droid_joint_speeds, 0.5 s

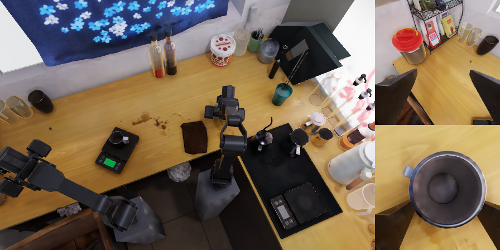R joints -27 93 47 -24 0 -1, 292 -358 14, 30 -15 -94, -44 -90 1, 86. L joints 45 69 74 -44 0 0, 248 461 291, 55 56 -62, 71 -70 -1, 86. Camera -195 17 1143, 40 -15 -90, -36 -93 0

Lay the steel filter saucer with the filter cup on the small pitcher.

[-0.01, 0.03, 0.03, 0.01, -0.01, 0.00, 0.27, 0.00, 0.00, 0.00, 0.00, 0.00, 0.00, 0.00]
